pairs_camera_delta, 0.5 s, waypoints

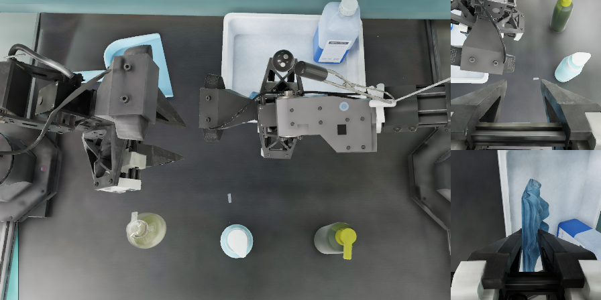R 86 -80 692, 2 -18 98, 4 -98 -18, 13. L -63 -12 518, 70 20 69, -2 97 -25, 38. Camera 803, -1 -26 -97

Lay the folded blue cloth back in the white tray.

R: position x=-2 y=+0 z=+32 rotation rx=+0.5 ry=+0.2 rz=-0.7 grip=-13 | L: position x=+0 y=+0 z=+0 rotation rx=-0.1 ry=+0.0 rz=+0.0 grip=+1
